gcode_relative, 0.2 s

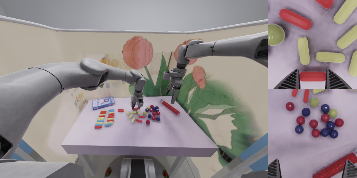R 431 -245 205, 0 8 -100, 100 0 0, 119. L 491 19 29, 23 7 -97, -27 96 0, 50. Base. Camera -122 25 579, 88 2 -48, 3 -100 1

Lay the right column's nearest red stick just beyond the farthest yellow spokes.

T2 G91 G1 X0.0 Y-2.0 Z-6.3 A-0.1 B-0.1 C-0.1 S44.2
